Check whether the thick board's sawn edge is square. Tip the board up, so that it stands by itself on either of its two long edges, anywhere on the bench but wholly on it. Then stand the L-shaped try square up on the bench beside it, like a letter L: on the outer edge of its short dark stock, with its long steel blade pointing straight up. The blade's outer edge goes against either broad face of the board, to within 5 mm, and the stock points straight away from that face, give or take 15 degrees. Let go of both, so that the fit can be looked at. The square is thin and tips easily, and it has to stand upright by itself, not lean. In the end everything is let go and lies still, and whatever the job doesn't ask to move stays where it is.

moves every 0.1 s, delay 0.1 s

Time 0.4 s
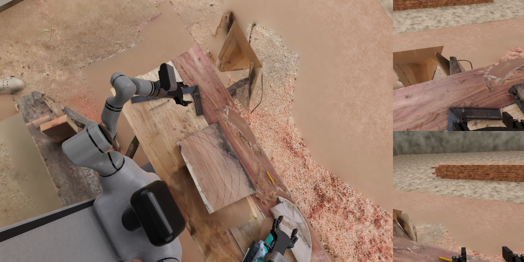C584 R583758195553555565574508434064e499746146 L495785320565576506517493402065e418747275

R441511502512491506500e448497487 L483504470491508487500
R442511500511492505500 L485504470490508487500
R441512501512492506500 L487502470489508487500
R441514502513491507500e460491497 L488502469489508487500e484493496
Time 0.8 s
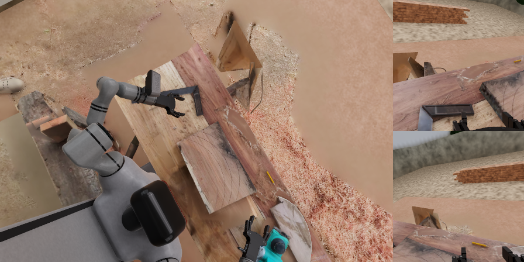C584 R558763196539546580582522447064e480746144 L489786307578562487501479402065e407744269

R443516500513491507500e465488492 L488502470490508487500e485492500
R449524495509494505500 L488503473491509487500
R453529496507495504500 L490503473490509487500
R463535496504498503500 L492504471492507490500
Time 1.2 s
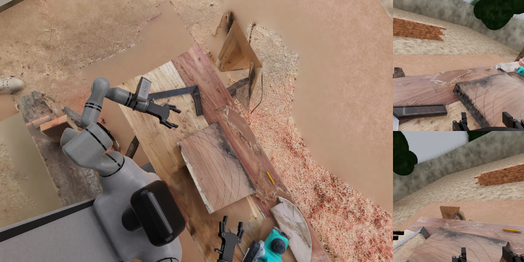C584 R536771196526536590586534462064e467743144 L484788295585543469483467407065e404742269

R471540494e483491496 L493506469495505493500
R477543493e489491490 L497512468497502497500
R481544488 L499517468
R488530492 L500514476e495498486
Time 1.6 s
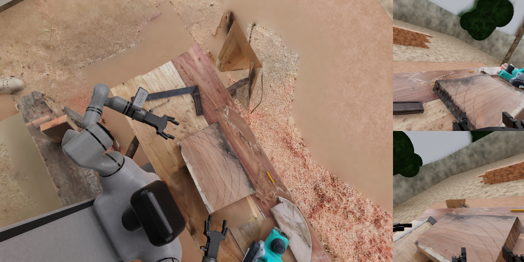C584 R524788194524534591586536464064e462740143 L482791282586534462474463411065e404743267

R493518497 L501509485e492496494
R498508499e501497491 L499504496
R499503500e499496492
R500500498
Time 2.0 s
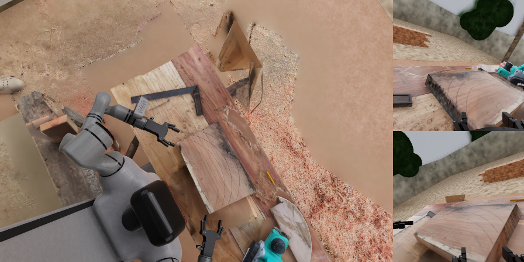C584 R521795193524534591586537464064e463740142 L482795277586534462475463411065e403742263

hold
hold
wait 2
R501506501 L501506499
R501511502 L501511499
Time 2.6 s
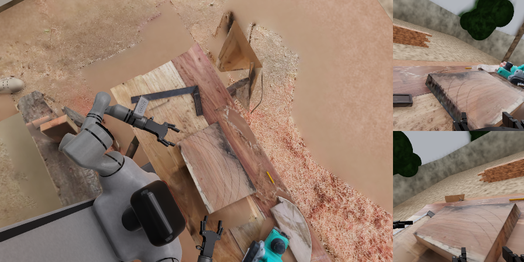C584 R521795193525534591585537463064e463740141 L482795277586534462475463411065e403742263

R498518508 L504518494
R496523513e508503498 L507523490
R495521516e506502498 L509520487e505502505
R497516512501501501500 L509515487e502501504
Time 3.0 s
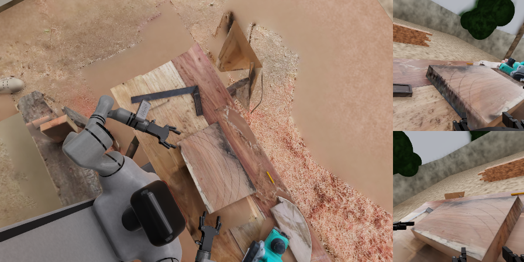C584 R520802196524534591586537463064e465741141 L483803274586534462475463411065e405743264

R497509512 L507508490
R496503513 L506503491
R496501510e496497497 L505501491
R497501507e496496493 L504501492
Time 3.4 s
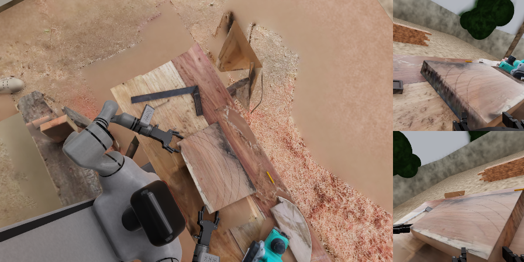C584 R518806201525533591585538463064e465741143 L486806270586534462475463411065e405743263

R497500503 L503499492e494497500
R493498506 L502498491e491495499
R491498508 L500497489
R489497510e493494495 L500496485
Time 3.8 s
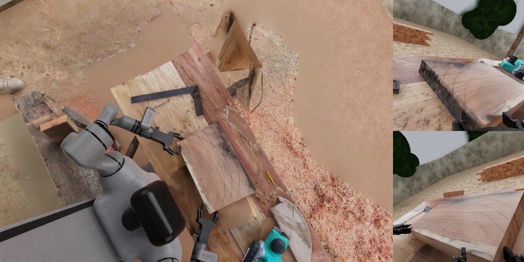C584 R518806202527534590585537461065e462740141 L487806269586535464476464410065e403742262

R487496511e494493492 L501495483498502499500
R484495512501497501500 L501495480498503499500e494496498
R485495512502496501500 L501495481498504498500e494497501
R486495512503495501500 L501495482498505498500
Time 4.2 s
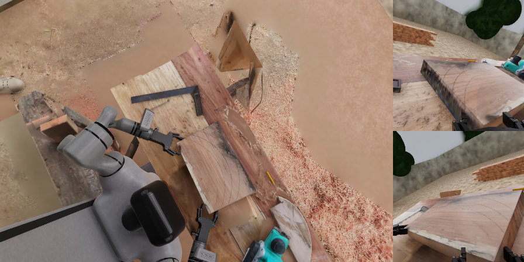C584 R518806203529536589584535458065e460738140 L487806268587536467480465409066e401741260

R486495512503495501500 L501495482497505499500
R486495512503495501500 L501495482497505499500
R486495512503495501500 L501495482497505498500
R486495512503495501500 L501495482498505498500
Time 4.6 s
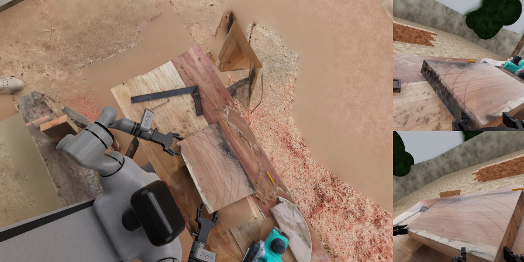C584 R518806203530536589584535458065e459738140 L487806268587536467480465409066e401741260

R486495512503495501500 L501495482498505499500
R486495512503495501500 L501495482497505499500
R486495512503495501500 L501495482497505498500
R486495512503495501500 L501495482497505498500
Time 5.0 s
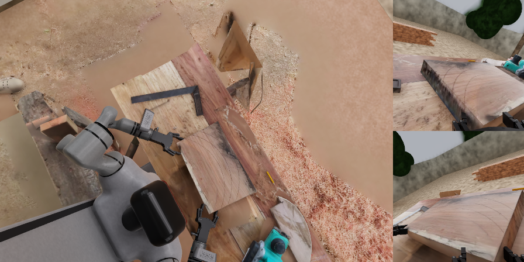C584 R518806203530536589584535458065e459738140 L487806268587536467480465409066e401741260

R486495512503495501500 L501495482498506498500
R486495512503495501500 L501495482498506498500
R486495512503495501500 L501495482497505499500
R486495512503495501500 L501495482497505499500
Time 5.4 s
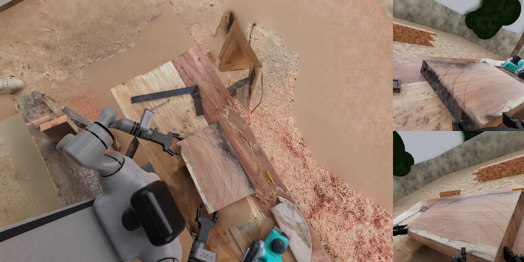C584 R518806203530536589584535458065e459738140 L487806268587535467479465409066e401741260

R486495512503495501500 L501495482498505498500
R486495512503495501500 L501495482498505498500
R486495512503495501500 L501495482497505498500
R487490512502495503500 L502491482496505500500
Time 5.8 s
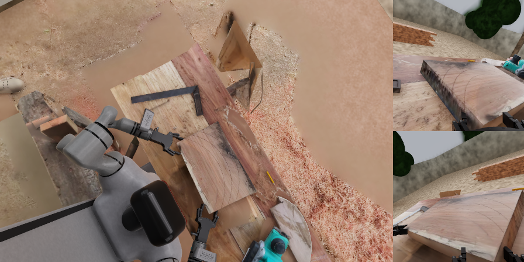C584 R518806203530536589584535458065e459737140 L486806268587535467479465409066e400740260

R487486513501495504500 L503486483495505502500
R490477512500495507500 L504478482494504505500
R492471512499494510500e494483477 L504472481493504507500
R494465512497493511500e500480467 L505467481491504509500e477483506
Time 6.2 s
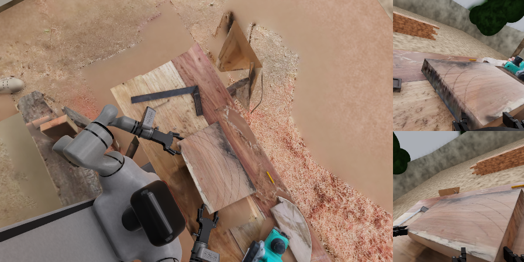C584 R518802203526542587580541456065e457735137 L487802269584541466484459410066e397738259

R495461512495493513500 L506463481490504511500e477483516
R496459513494493514500 L507461482490504512500
R497459514494492515500 L507461483489504513500
R499459515494492515500 L509462485489504513500
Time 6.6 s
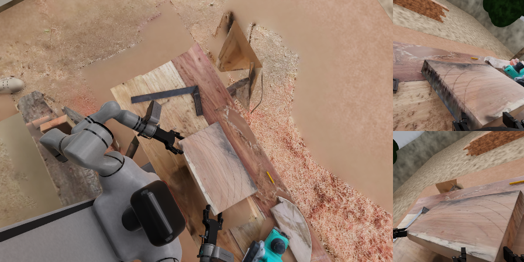C584 R522789203515555582570553452065e462728124 L489790268576553462496445416066e390732266

R499459516493492516500 L511462485488504513500
R500461517493491516500 L511463486488505513500
R501462517494492515500 L511464487488506513500
R502462519494493516500e582492502 L513464488488505513500
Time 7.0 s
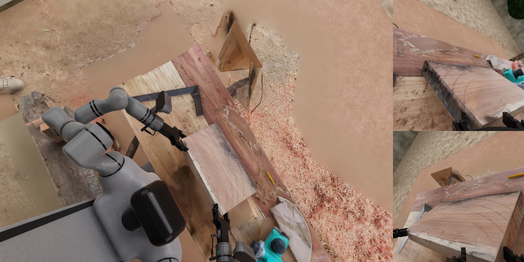C584 R527776206498567574557561446065e487725114 L493778270564563455513434426066e393730284

R504462520494494516500 L514464490488504512500
R507464522495494516500 L516465491487504512500
R507465523495495517500 L517466492486504512500
R508468524495496516500 L518469493487503511500
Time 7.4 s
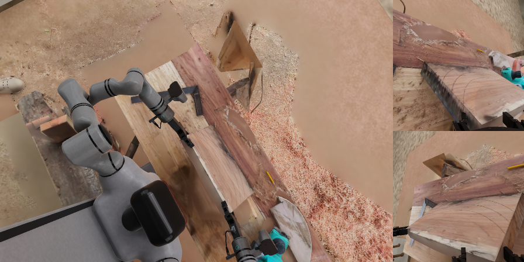C584 R533766209480575563544565438065e518719117 L497769273549569447530429436066e407726306

R508470524496496515500 L518471493487503511500
R505475522498497512500 L516475492489503507500
R502479521500498509500 L514478491491502504500
R500481520501498508500 L512480490491502503500
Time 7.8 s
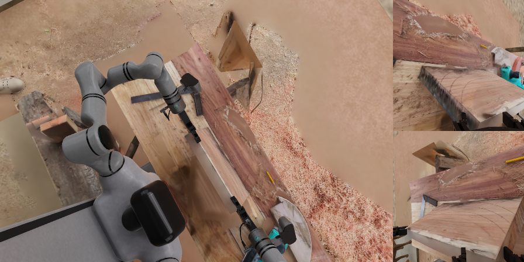C584 R539760213466577554534563431065e536711128 L502764275537570439542429444066e422720317

R500481519502498508500 L512481490492502502500
R499482519503499507500 L512482490493501501500
R498483519503499506500 L511482491493501501500
R497483519503499506500 L511482491493501500500
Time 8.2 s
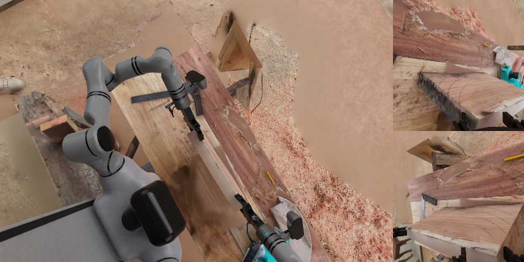C584 R542758215461577550529562428065e542708135 L504762277532570436548430447066e429717319

R497484518503498506500 L511482490493501499500e515500501
R496485517504498506500 L511483490493501499500
R496485518505499504500 L512484490494501499500
R496485518505499504500 L512484491495501498500
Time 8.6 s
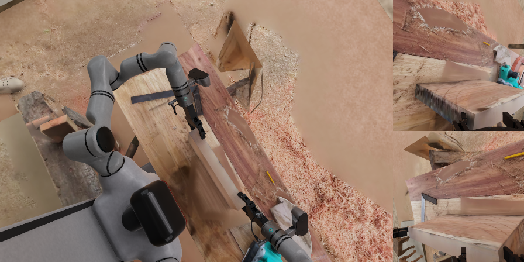C584 R544756216457576548527562426065e545706140 L506760278528569433551430450066e433716320

R496485517504499504500 L511484490495501497500
R495485517505499504500 L510484490495501497500
R495486517505499504500 L510483489495501498500
R495486517505499504500 L510483489494501498500
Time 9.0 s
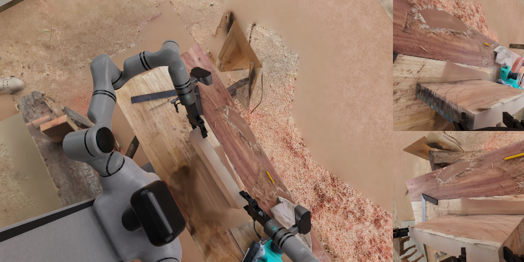C584 R546756217455576547525561425065e546705142 L507760279527569433553431450066e435715320

R494486516505499503500 L509484489494501497500
R494486516505499502500 L509484489495501496500
R495486517505499502500 L510484489495502496500
R497486517506499502500 L511484490495501496500
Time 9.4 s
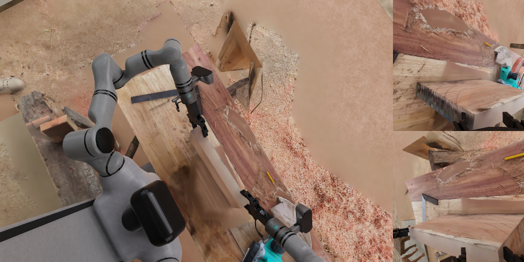C584 R546755218455576547524561425065e547704144 L507759280526569432553431451066e437715321

R497487517506499502500 L511483489495501496500
R496487516505499503500 L511483489495501496500
R496488516505499502500 L511484489496501496500
R495488517505499502500 L511484489496501496500
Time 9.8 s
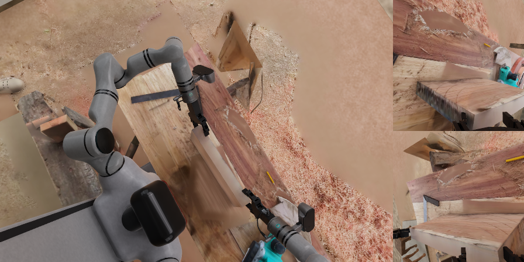C584 R548754219454576547524561425065e548703146 L508759280526569432554431451066e438714321

R494488516505499502500 L510484489495501496500
R494488515506498502500 L509485488495501496500
R493489514506498502500 L509485487495501495500
R493489514505499502500 L509485487495501495500
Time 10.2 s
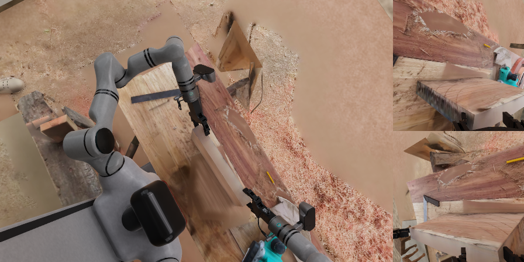C584 R548754220454576547525561425065e548703147 L509759281526569432554431451066e439714321

R493488514505499502500 L509485488495501496500
R493488514505499502500 L509485488495501496500
R493489514505499502500 L509485487496501496500
R493489514505499502500 L509485487496501496500
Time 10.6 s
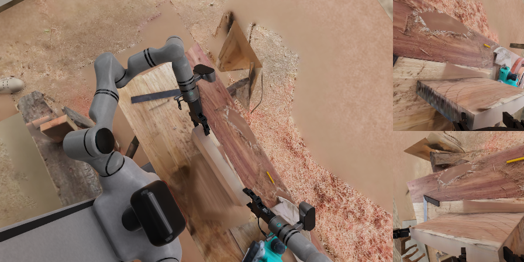C584 R548754220454576547524561425065e548703147 L509759281526569432554431451066e439714321

R493488514506499502500 L509485487495501495500
R493488515506499502500 L509485488495501495500
R493488515506499502500 L509485488495501496500
R493488515506499502500 L509485488495500496500
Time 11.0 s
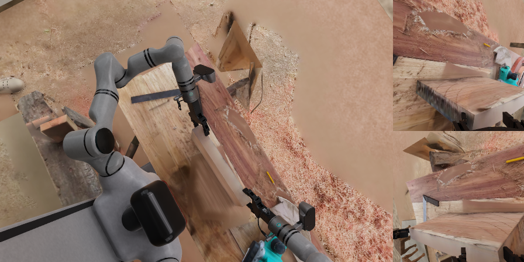C584 R548754220454576547524561425065e548703147 L509759281526569432553431450066e439714321

R493488514506499502500 L509485488495501496500
R493488514506499502500 L509485488495501496500
R494488515506499502500 L509485488496501496500
R494487515506499502500 L508485487496501496500
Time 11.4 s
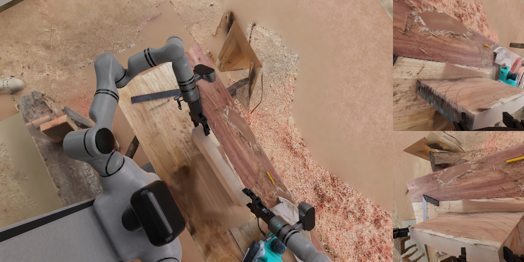C584 R548754219454576547525561425065e548703147 L509759281526569432553431451066e439714321

R493487515505499502500 L509485487496501496500
R493487515505499502500 L509486488495501496500
R493488515506499502500 L509486488495501495500
R493488515506499502500 L509486488495501495500
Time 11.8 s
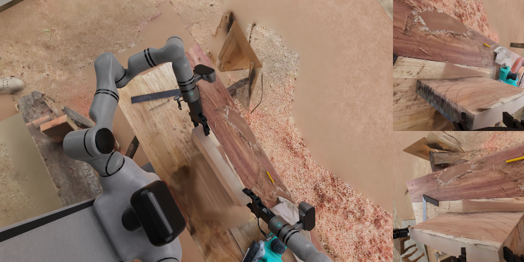C584 R548754219454576546525561425065e548703147 L509759281526569432553431451066e439713321

R493488515506499502500 L509485488496500496500
R494488515506499502500 L509485488496500496500
R494488515506500502500 L510485488495501495500
R493488515506500502500 L510486489495500495500
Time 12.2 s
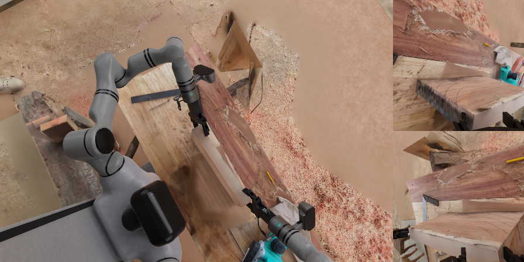C584 R548754220454576546525561425065e548703147 L508759280525569432553431450066e439713321

R493488514506499502500 L510485488495500496500
R494487514506499502500 L510485488495500496500
R494487515506499503500 L510485488495501496500
R494487515506499503500 L510485488495501496500
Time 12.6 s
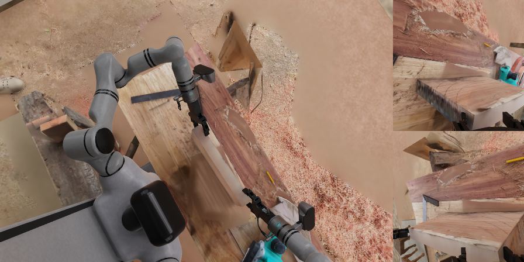C584 R548755220454576547525561425065e548703147 L509759281526569432553431451066e439714321

R493487514505499502500 L509485488496501496500
R492487514505499502500 L508485488496501496500
R492487514506499502500 L509486488496501496500
R493487515506499502500 L509486488495501496500
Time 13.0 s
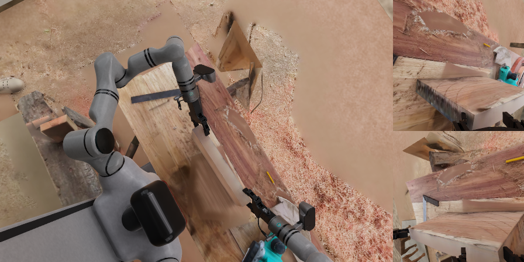C584 R548754219454576546524561424065e548703147 L509759281526569432553431451066e439713321

R494487515506499502500 L509486488495500495500
R494487515506499502500 L509486488496500495500
R493487515506499502500 L509485488496501496500
R493487515506499502500 L510485488495501496500
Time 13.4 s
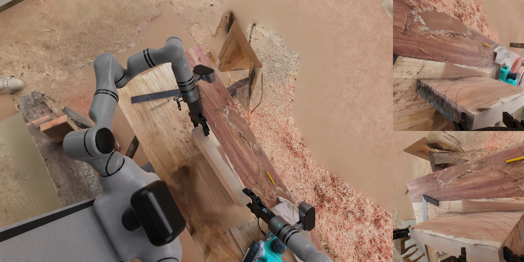C584 R548754219454576546524561425065e548703147 L508759280526569432553431451066e439714321

R493487515506499502500 L510485489495501496500
R493487515506499502500 L509486488496501496500
R494487515506499502500 L508486487496501496500
R494487515506499502500 L508486488496501496500
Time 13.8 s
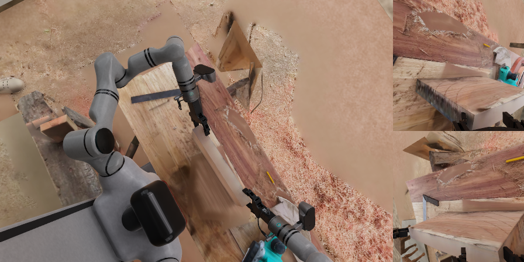C584 R548754219454576546525561425065e548703147 L509759281526569432553431450066e439713321

R494487515506500502500 L509486488495500496500
R493487515506499502500 L509486488495500496500
R494487515506499502500 L509485488495500496500
R494487515506499502500 L509485488495500496500
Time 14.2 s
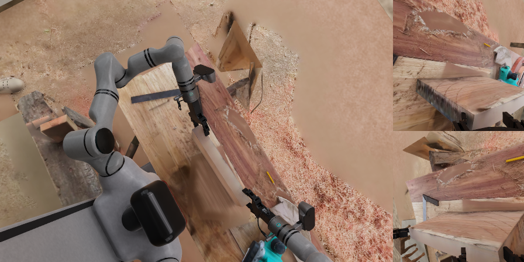C584 R548754219454576546525561425065e548703147 L509759280526569432553431450066e439714321

R494487515506499502500 L509485488495501495500
R493487515506499502500 L509485488495501495500
R493488514506499501500 L509486489496500495500
R493488514507499500500 L508486488497500494500
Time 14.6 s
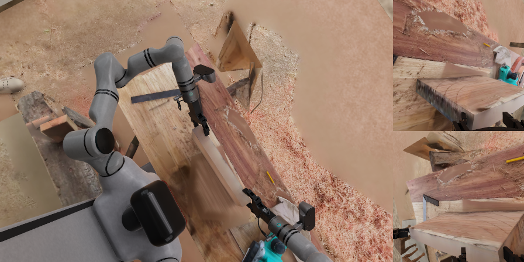C584 R548754219454576546525561425065e548703146 L508759280526569432553431450066e438714321

R494490514508500499500 L509487489498500493500
R495491514508500498500 L510489490498500492500
R496492513507500500500 L509491491497500493500
R497492511506500501500 L508492492496500494500
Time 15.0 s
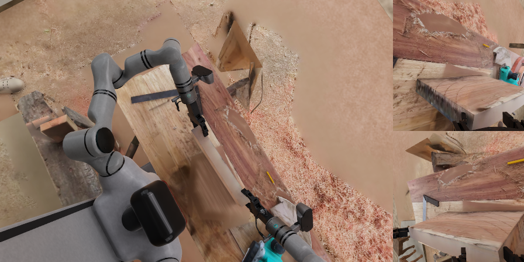C584 R547755219456576548528562426065e547705144 L508759280528569434550430449066e436715321

R497493510506500501500 L507492493496500496500
R497494508505500501500 L505493494496500497500
R498495506505500502500 L503495496497501497500
R499497504504499502500 L502497497497500497500
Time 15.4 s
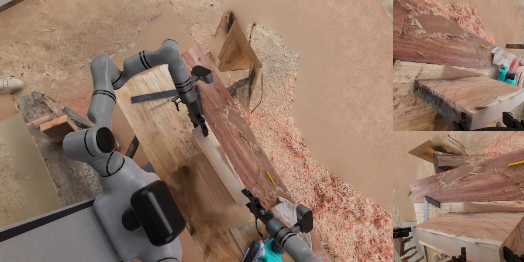C584 R548756219457575550527564428065e546705143 L508760280530568432548428450066e435716320

R500498501503500501500 L500498499498500498500
R501499499 L499500501
R503499496 L497500505
R505499493 L495500508
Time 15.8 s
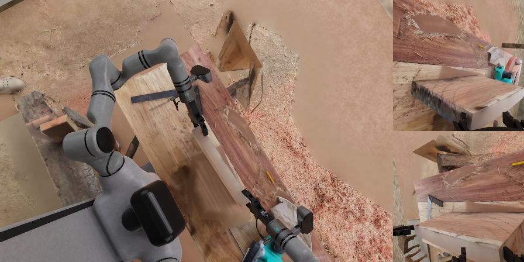C584 R548755219456573552527566430065e546706142 L508760281531565431546426451065e434716320

R508497488 L491498513
R510495485 L488496517
R516493474 L478495530504505496500
R520491464 L470494541508510491500
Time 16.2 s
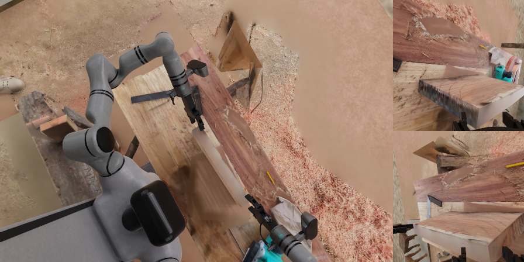C584 R551754213456573552528567431065e545704140 L503759287531565431544426449065e432714321

R516497466505501497500 L469497538514518486500
R509504472510500494500 L470500530519526481500
R503512472511500494500 L473502523520529479500
R502513473512500493500 L475503520520529480500
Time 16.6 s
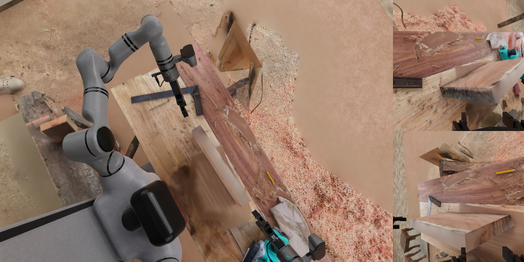C584 R556754200459570559533571438065e542704133 L492758301527573437505433426065e427708323

R501513474512500494500 L475504517520530482500
R501513476512500495500 L474506517519531483500
R500509484508501497500 L473507516518533484500
R499506490505501499500 L472508516518533484500
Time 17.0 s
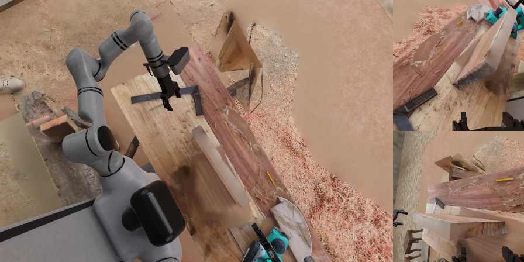C584 R557759190465563569541577451065e535709125 L481760308522582447451463421065e421706323

R500501497503500499500 L472509515518533485500
L471511514517534487500
L472512513516535489487
L473513513516535490487e479493494
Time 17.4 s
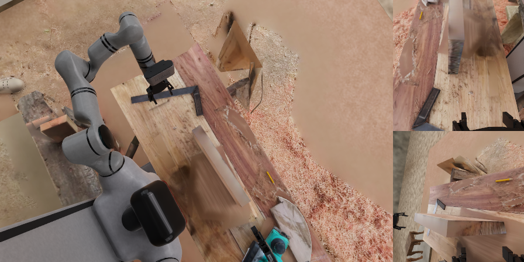C584 R557760189466561572541578453065e533710124 L470764314517589459411496454063e413705321

L474514512516536490491e479494493
L473515512515537491500
L474517511514537493500
L476518510514537495500
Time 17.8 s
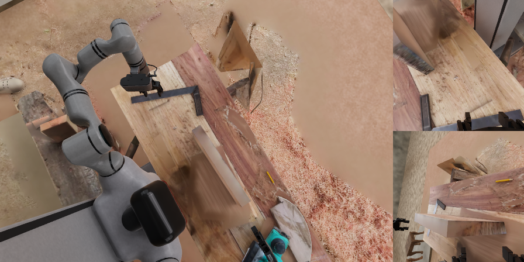C584 R557760189466561572541578453065e533710124 L459770319512595472402515511052e405704318

L478520508513538495500
L479521507512539496500
L480523506511539498500
L483524505511539500500
